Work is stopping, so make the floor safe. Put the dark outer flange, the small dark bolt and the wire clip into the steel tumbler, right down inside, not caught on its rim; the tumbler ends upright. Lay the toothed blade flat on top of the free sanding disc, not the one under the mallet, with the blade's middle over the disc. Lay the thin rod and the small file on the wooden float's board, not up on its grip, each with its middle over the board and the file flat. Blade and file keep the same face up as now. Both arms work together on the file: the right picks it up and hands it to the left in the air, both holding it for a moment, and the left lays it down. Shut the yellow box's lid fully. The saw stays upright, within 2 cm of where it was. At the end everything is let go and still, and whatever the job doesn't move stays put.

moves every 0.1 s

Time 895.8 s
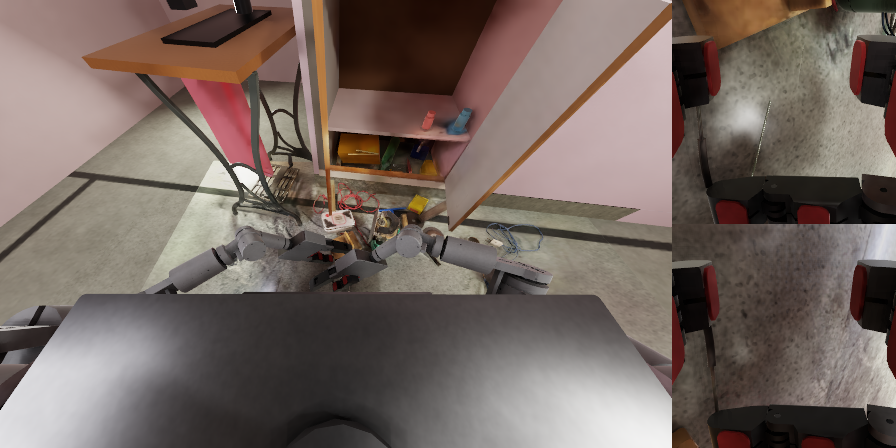C558 R488716300436575484425434490106e613616278 L504714336567573516573432504106e384628267 E500558

B514501500
B510501500
B505501500
hold
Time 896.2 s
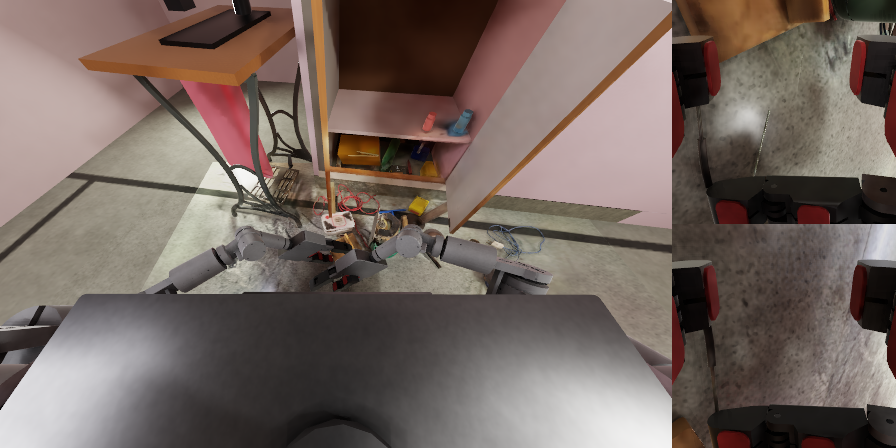C557 R484711302436575484425434490106e609611282 L500709338567573517573432504106e381623269 E500558

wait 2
B505498500
B508495500
B511491500
B513489500
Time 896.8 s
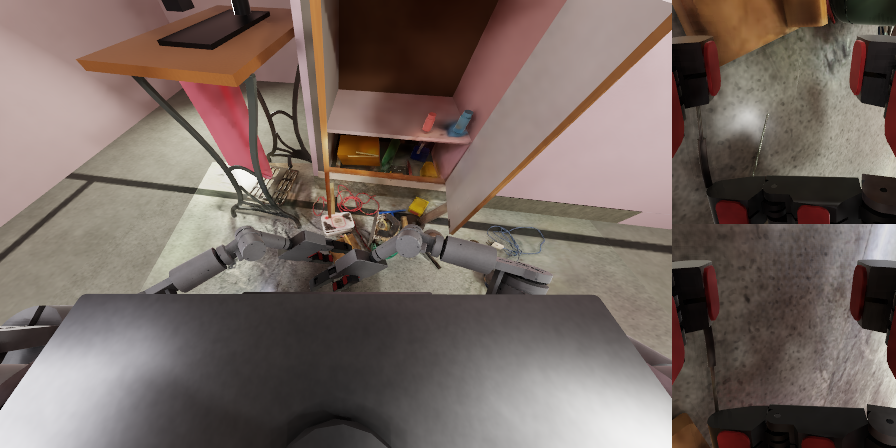C557 R487713303436575484425434490106e613614283 L504712340567573516573432504106e384626270 E500558

B514487500
B514487500
B514487500
B514487500
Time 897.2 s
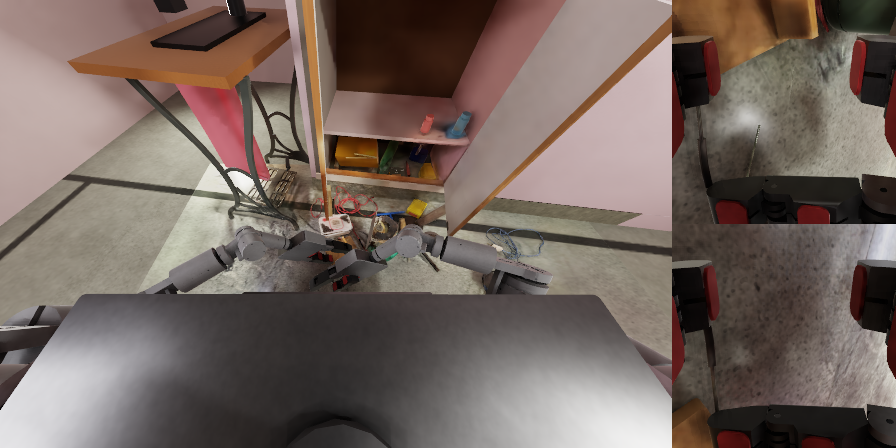C557 R492712303436575484426434489106e618612283 L508711339566573517573432505106e389625269 E500558

B514487500
B514487500
B514487500
B514487500
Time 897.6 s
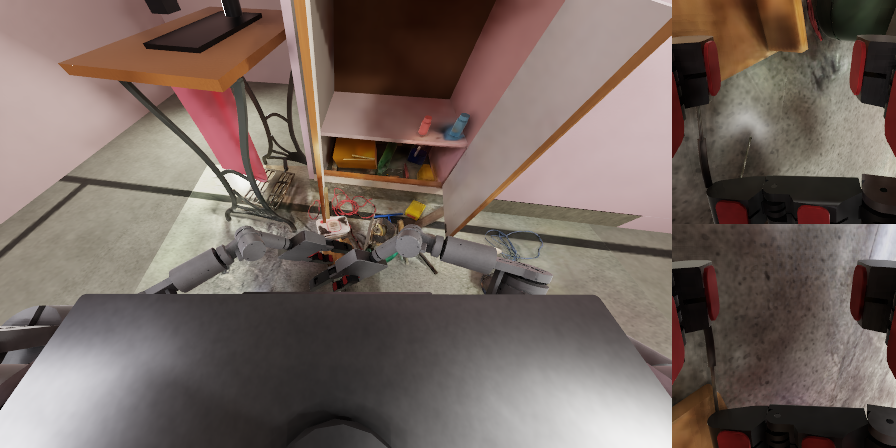C557 R483711300436575484425434490106e608611280 L499710337567573516573432504106e380624267 E500558

B510490500
B507493500
B504496500
hold
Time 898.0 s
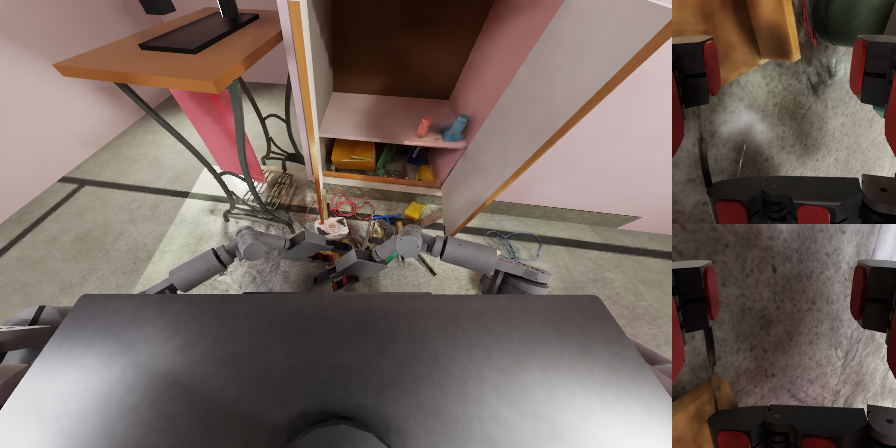C558 R488714302436575484425434490106e614615282 L504713339567573516573432504106e385627269 E500558

hold
R500501501 L500502500
R500502501 L500503500
R500502500 L500502499
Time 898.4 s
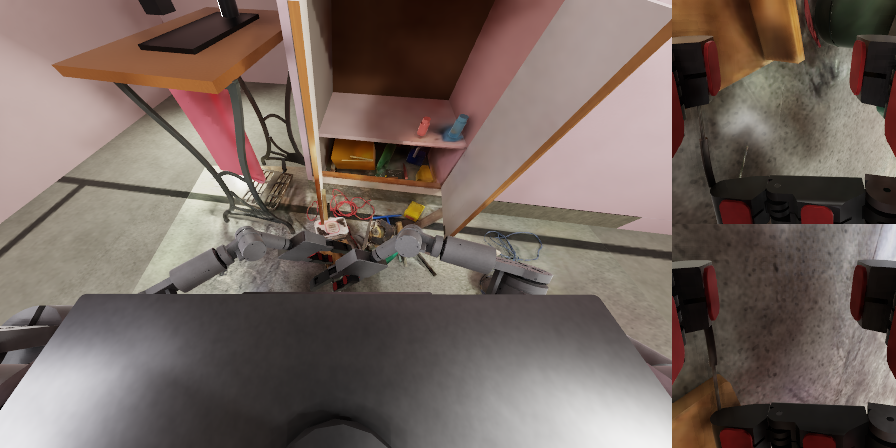C558 R488715302436575484425434490106e613615281 L504714339566573516573432504106e385627269 E500558

R500502500 L500502499
R500501499 L500501501
R500500498 L500501503
R500500496 L500500504
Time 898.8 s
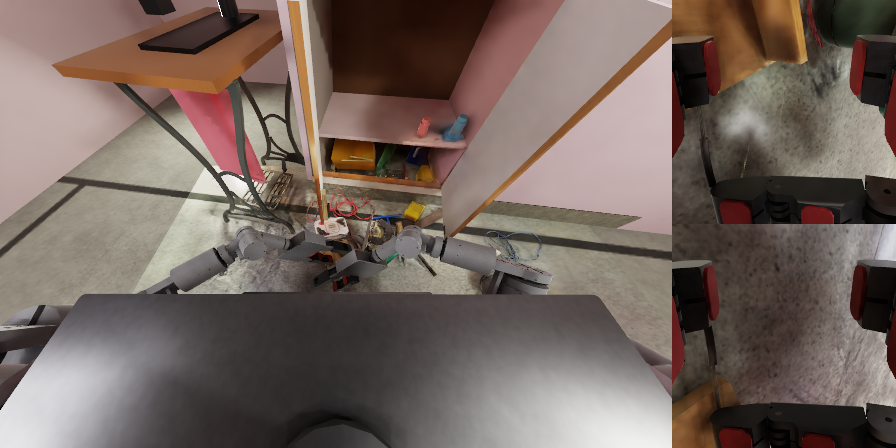C558 R488715302436575484425434489106e614615281 L504715339566573516573432505106e385627270 E500558

R501500496 L500500504
R501500495 L499499505
R501499495 L499499505
R501496495 L500496505
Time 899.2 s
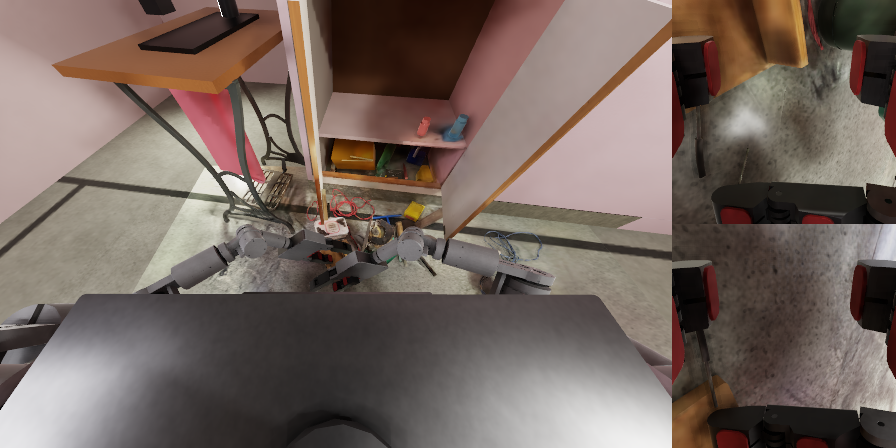C558 R488714301436575485426434489106e615616280 L504715340566573515573432506106e385626271 E500558

R501494495 L500493506
R503489483 L499487505
R505483472 L499482504
R504490481 L500489503
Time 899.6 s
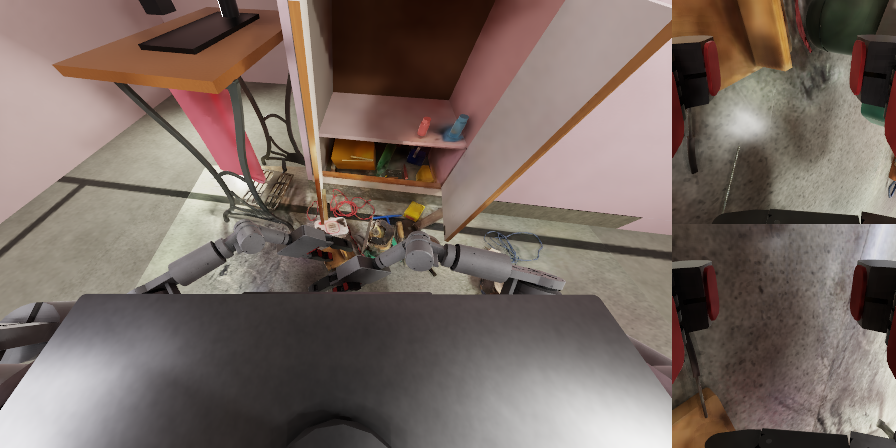C558 R489709294435574485426433489106e620616278 L504709341567573515573432506106e385625272 E500558

R503499495 L499498502
hold
hold
hold
hold
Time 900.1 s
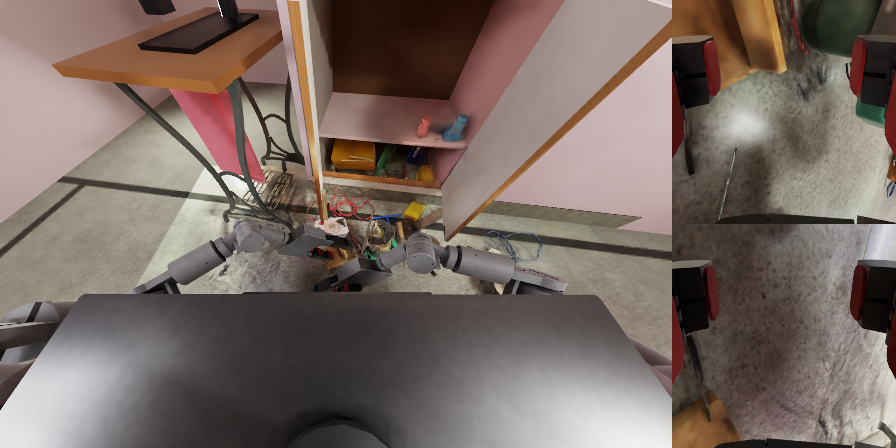C558 R489709293435575485426434489106e621616277 L504709342567573515573432505106e384625273 E500558

L495499500e494499499
L481498496e478494499
L463497491499501500500e459487499
L448495486498502500500e445478498
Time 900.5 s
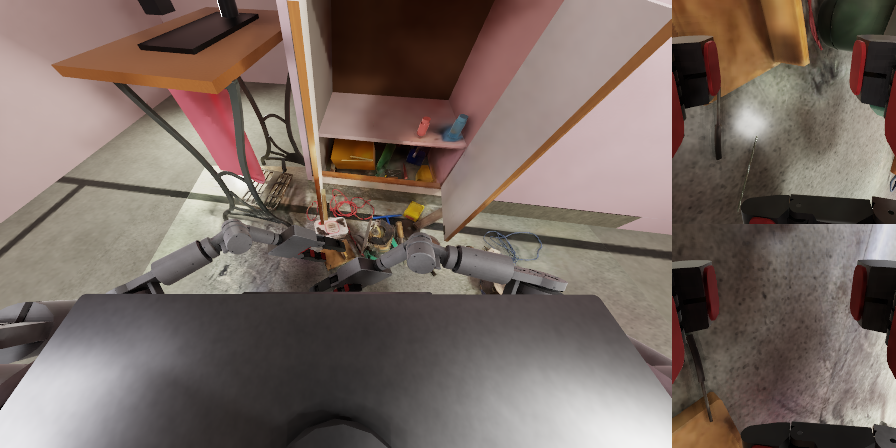C558 R489709293435575485426434489106e621616277 L493709339567573514573432506106e373621272 E500558

L444490480497502499500e440471496
L444487477497501500500e441465494
L449486475496500500500e448463494
L461488478496500500500e461467494
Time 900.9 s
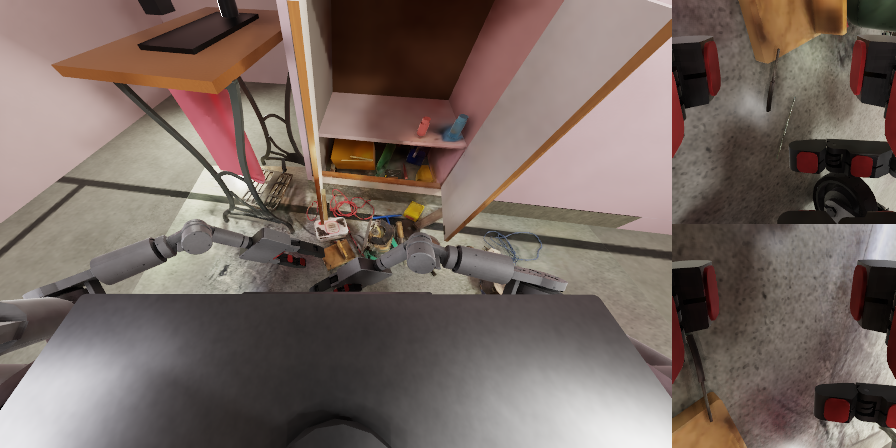C558 R489709293435575485426434489106e620616278 L470704330567574509573432508106e351608270 E500558

L477491487e478479497
L490497496e491491498
L497499500
L500500500
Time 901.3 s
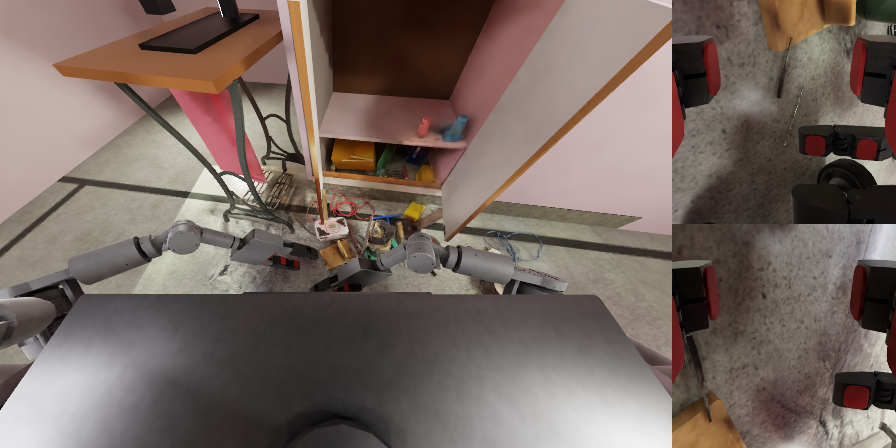C558 R489709293435575485426434489106e620616277 L466702327567574508573433509106e346603270 E500558

hold
hold
L494501498e498499498
L480502493499501500500e491496490
L463503487e483492481
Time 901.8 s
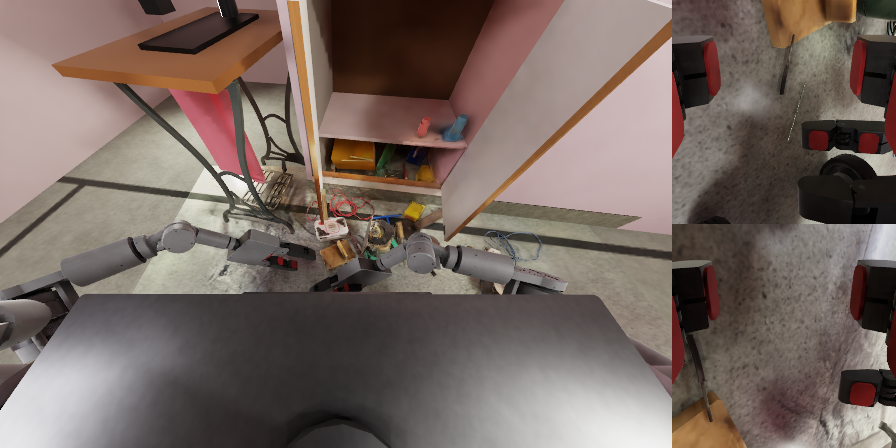C558 R489709293435575485426434489106e620616277 L461701326568573508573432508106e343602267 E500558

L452501482499502501500e477486474
L445498477500503501500e475481471
L449490477502505500500e475476470
L456485478504506499500e478474474
